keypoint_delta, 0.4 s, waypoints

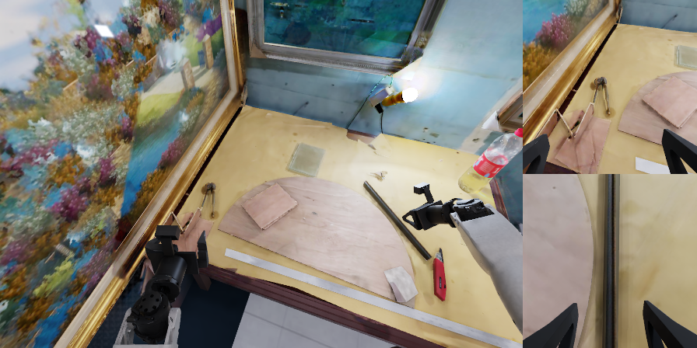R 534 775 458, -21 85 48, 92 0 40, 52. L -180 603 293, 3 36 93, 100 -2 -3, 90. Base. Camera 864, 1 77 63, 100 -2 0

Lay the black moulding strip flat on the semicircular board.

R503513513500501497508500500 L500500500495500500504500500 B500500500
